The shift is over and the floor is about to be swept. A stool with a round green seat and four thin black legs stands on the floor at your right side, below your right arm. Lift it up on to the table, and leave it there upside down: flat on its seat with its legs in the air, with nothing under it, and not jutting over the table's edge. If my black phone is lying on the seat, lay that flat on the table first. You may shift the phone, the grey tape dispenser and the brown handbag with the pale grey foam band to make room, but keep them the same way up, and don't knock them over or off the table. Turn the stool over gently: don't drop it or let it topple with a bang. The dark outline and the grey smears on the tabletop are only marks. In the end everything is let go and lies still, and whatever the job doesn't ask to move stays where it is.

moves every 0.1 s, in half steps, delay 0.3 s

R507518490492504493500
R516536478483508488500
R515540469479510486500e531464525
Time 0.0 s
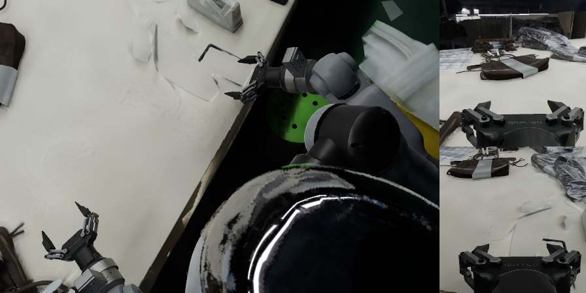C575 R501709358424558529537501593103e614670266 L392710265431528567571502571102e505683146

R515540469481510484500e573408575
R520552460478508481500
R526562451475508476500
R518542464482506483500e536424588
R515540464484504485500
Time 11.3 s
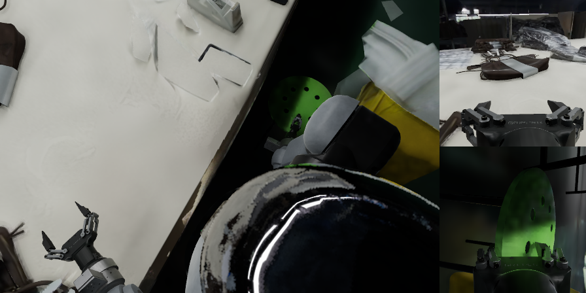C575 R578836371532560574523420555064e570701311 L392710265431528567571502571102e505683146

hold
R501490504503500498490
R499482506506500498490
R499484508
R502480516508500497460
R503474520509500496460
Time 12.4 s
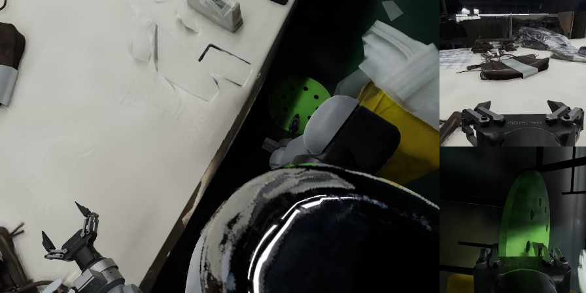C575 R576832371532557575523418553055e572701311 L392710265431528567571502571102e505683146

R498476521509500496460
R500478520509500496460
R501478522509500496460
R502474523509500496460
R503478520508500497460
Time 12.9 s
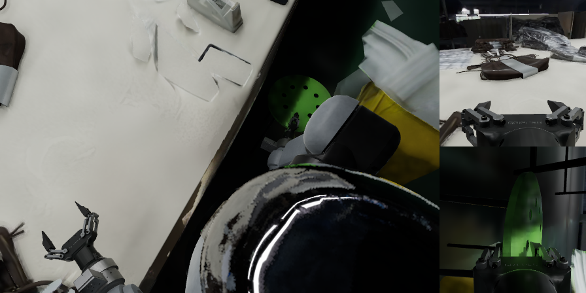C575 R575829372533553578521415549045e571701311 L392710265431528567571502571102e505683146

R503478520508500497462
R503474520509500496463
R503476520508500497465
R503476520505500496467
R503472520503498498469
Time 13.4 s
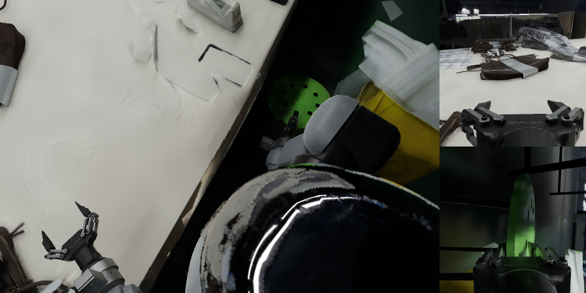C575 R574827374534550579520414546037e571701311 L392710265431528567571502571102e505683146

R503470520504498499471
R505476516504500499476
R505476516503500498481
R507466527503500498481
R509460533503500498481
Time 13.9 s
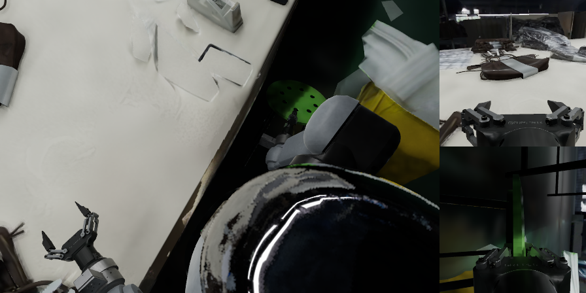C575 R573823375534550580520413546020e575699314 L392710265431528567571502571102e505683146

R513454540506500498490
R516452545508500497490e535478517
R516452545506498498490e535476517
R517454542504500499490
R515452544505500496490
